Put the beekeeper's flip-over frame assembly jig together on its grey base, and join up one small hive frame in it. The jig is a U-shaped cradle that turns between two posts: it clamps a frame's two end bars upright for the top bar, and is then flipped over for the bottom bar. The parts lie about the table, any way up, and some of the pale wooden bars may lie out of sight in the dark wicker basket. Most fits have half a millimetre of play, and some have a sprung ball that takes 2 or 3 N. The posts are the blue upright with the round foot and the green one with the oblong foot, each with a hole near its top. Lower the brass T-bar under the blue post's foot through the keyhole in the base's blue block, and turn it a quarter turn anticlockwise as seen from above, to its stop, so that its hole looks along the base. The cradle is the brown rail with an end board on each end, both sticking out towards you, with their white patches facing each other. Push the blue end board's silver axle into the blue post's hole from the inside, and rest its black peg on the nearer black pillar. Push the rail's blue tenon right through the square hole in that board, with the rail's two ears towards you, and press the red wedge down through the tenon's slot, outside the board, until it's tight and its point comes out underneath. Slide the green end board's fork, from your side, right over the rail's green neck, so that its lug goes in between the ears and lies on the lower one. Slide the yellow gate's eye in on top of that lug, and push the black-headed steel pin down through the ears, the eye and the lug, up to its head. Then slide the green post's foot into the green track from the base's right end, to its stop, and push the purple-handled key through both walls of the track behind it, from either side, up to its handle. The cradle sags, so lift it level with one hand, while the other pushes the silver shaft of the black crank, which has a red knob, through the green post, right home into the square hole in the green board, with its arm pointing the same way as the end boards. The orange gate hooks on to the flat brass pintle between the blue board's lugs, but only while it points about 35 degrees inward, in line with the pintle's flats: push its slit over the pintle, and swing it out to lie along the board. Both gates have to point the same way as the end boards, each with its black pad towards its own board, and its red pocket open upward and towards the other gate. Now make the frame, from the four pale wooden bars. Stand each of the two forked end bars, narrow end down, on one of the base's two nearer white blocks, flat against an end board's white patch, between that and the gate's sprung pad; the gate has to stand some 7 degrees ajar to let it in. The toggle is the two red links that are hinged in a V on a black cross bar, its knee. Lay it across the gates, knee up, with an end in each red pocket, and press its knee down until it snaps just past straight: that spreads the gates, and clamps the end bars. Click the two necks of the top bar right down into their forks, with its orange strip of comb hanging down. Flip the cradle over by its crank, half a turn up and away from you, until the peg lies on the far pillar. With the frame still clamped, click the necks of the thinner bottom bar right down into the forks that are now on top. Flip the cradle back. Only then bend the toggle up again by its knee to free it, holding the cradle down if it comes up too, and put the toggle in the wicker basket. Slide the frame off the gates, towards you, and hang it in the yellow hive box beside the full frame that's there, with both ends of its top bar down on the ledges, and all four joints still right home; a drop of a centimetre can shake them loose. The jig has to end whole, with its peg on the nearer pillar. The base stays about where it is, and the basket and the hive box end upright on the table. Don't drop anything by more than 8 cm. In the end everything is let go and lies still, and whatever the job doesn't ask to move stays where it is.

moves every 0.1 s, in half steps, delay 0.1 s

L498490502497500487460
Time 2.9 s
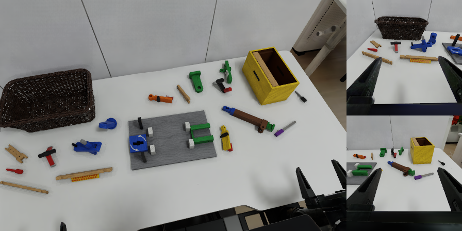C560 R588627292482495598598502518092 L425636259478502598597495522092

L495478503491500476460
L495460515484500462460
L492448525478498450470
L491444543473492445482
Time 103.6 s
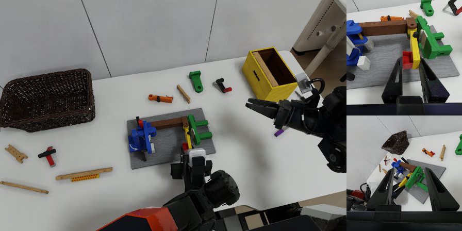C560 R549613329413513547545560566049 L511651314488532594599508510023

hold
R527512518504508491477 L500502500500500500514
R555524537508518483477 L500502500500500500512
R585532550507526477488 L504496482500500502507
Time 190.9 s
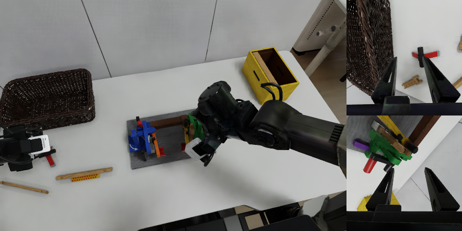C560 R518631326463579550434440546049 L404644313511587549514547413041

R522476531470532545500 L439540499476536542500
R524474530468532544500 L439540497473538539500
R526470530468534544500 L440536495471538537500
R526466530468532544500 L442534493472538535500
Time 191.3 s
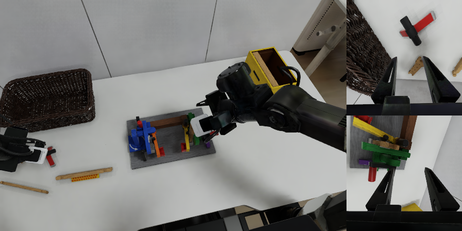C560 R521629331450577539467442574049 L391652312493595532476529407041

R528462529468530544500 L450528493473534529500
R531460527466532544500 L459524493475528521500
R535458526466530544500 L468516495480522514500
R537456527466528544500 L474512496485516511500
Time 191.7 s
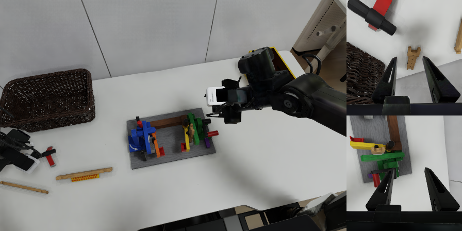C560 R525624335434569530501461592049 L382657310480597517450505413041

R541452526466528544500 L486506499492508507500
R542452524466526542500 L496502501
R547448521464524543500
R551444517464522543500
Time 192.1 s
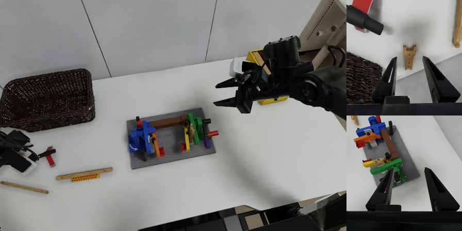C560 R530617338420555524525495597049 L380659309478597513446499416041

R556444516464520541500
R557444512464520541500
R555446510469516536500
R552450505474512533500
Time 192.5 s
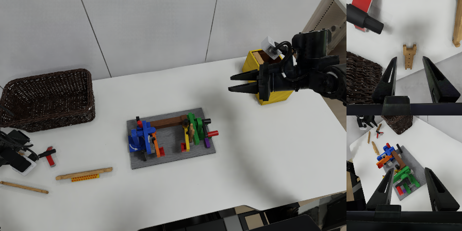C560 R539608341409536521533533588049 L380658309477596513446499416041

R544458504480508526500
R539464500485506519500
R525476499494504511500
R513486499
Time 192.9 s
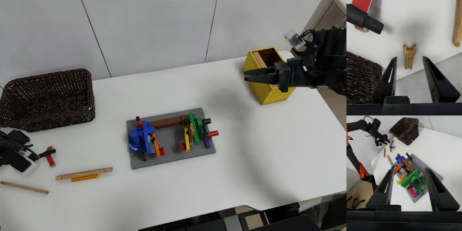C560 R547602341405524520530553580049 L380658309477596513446499416041

R505490497
R503488497
R503490497
R503490497
R501492496
R500494498
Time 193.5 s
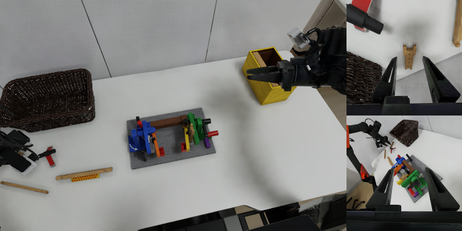C560 R547601342405522521530552580049 L380658309477596513445499416041

hold
hold
hold
L496514501
L491528502
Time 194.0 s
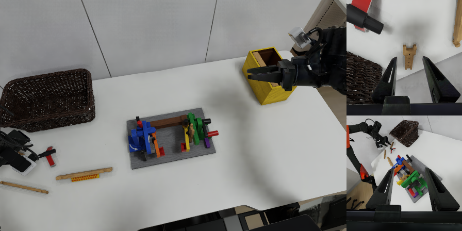C560 R548600341405522521530552580049 L380659310477596514445499416041

L491538502
L494540501
L496530501
L496524499
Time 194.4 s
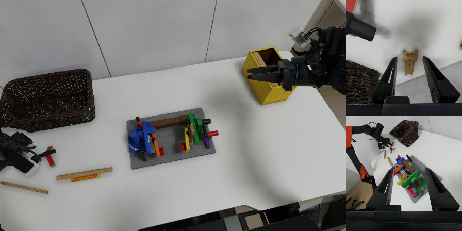C560 R548600341405522521530552580049 L378664310477596514445499416041

L498512500500500498474
L500506498498500498474
L502502498500500498486
L502502498500500500490
